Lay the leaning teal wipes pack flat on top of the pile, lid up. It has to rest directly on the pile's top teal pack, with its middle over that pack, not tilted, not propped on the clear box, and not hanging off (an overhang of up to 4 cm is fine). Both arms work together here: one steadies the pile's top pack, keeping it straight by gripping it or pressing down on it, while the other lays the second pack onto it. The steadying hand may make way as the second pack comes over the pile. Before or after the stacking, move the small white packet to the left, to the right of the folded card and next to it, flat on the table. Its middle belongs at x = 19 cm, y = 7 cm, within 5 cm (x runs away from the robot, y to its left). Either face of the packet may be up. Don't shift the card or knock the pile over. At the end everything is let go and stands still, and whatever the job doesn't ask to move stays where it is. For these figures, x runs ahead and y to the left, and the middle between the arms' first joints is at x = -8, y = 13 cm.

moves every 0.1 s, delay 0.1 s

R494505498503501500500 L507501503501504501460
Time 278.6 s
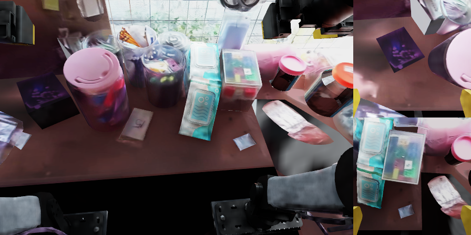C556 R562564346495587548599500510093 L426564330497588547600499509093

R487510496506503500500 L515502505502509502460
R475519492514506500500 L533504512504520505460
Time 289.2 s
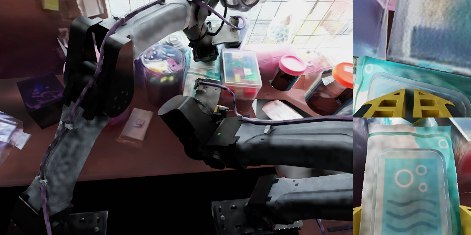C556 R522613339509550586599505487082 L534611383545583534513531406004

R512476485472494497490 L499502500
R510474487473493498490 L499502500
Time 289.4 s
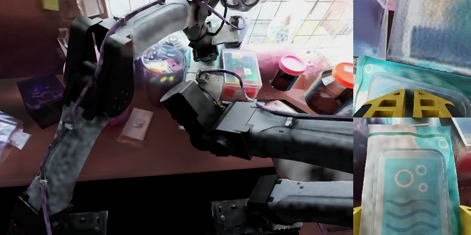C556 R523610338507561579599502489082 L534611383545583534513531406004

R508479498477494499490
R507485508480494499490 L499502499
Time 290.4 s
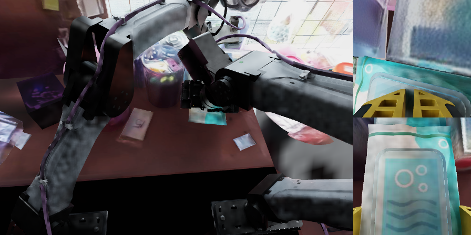C556 R527610340505583556600497495082 L534611383545583533513531406004

R497480507504500502490
R497480507504500502490
R497480507505500502490
R497480507505500502490
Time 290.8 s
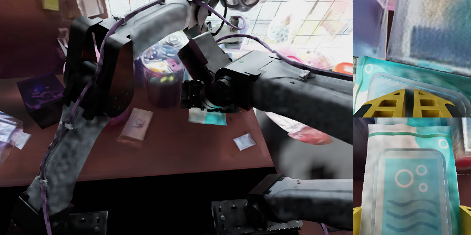C556 R527610340505583556600497495082 L534611383545583533513531406004

R497481507505500502490
R497481508505500502490
R497480508505500502490
R497481507505500502490
R497480508505500502490
R497480508505500502490
R497481507505500502490
R497481507505500502490
R497480508505500502490
R497480508505500502490
R497480507505500502490
R497480507505500502490
R497481508505500502490
R497480508505500502490
R497480507505500502490
R497480507505501502490 L498491499501501500500
R497481508505501502490 L497483498502502500500
R497480508505501502490 L496467497504504500500
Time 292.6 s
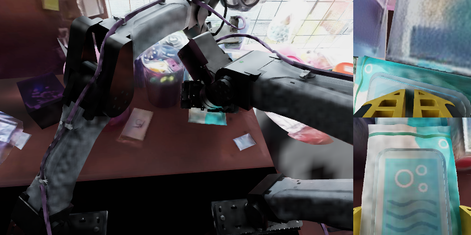C556 R527610340505583556600497495082 L534611383545583533512531406004

R497480508505501502490 L495451497506505499500
R498477509504501502490 L482439500510503498500
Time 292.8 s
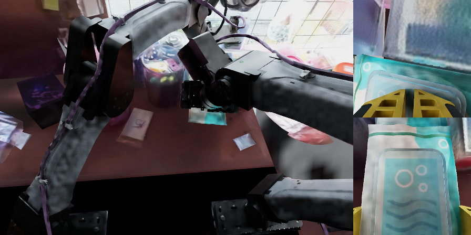C556 R527610340505583556600497495082 L532610380542586529509527404004

R499472510504501502490 L473427508515501495500
R500467514503501502490 L457417511519498493500
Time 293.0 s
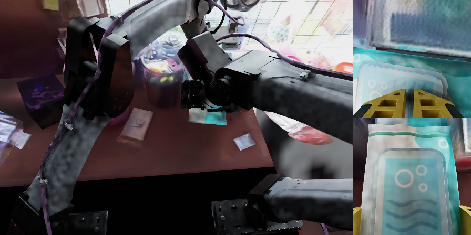C556 R527609340505583556600497495082 L530611377540588525506525403004

R502465516502500502490 L443401512522494491500
R504469529 L434396502522489489500
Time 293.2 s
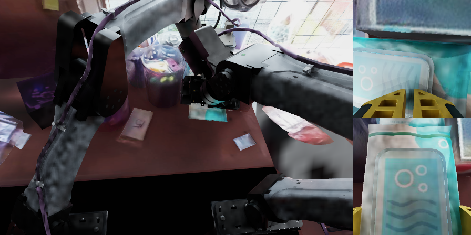C556 R527606343505583555600498494082 L520604374538589526507525403004

R506475540 L432398492521486488500
R505480551 L435409479518483488500
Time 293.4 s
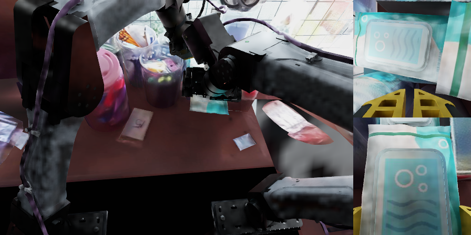C556 R528605347506584554600498493082 L511597370537589528512525404004

R503480557504498501490 L438416474517481488500
R500477566508499502490 L444423465514482488500
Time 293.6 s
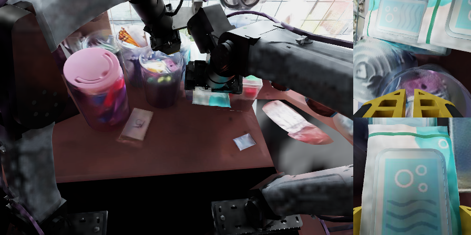C556 R530606353506587550600496494082 L499591364535588532522526406004

R499475570510499503490 L447426464513482488500
R498478566510498503490 L455430471513483488500
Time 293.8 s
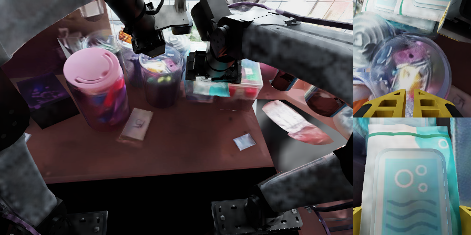C556 R530606362507587550600496493082 L492585355534588534528525407004

R496479561510498503490 L457438478513484489500
R495481549510498503490 L468449487512487490500
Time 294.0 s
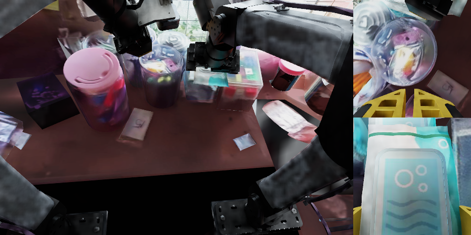C556 R531607370507586550600496493082 L485579350533587537536525410004

R493486539509498503490 L477457492512490491500
R494489529508498503490 L487461500513493492500
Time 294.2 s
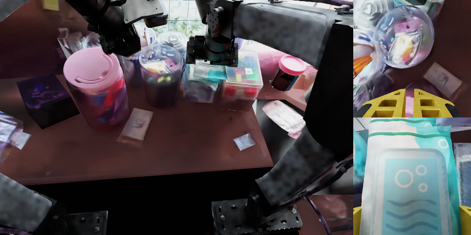C556 R530607375506585552600496494082 L481578347532588536540523411004

R495491525507499503490 L493462504514495492500
R498489520507500502490 L496461508516496492500
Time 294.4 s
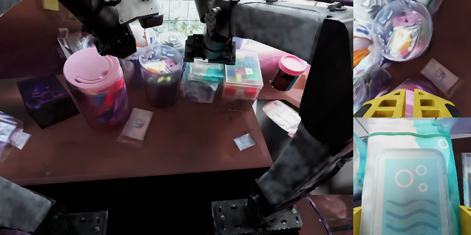C556 R529608377505585553600497495082 L480578345531588535541521411004

R499488517506500502490 L496460509517496492500
R499488515505501502490 L497460510517496492500
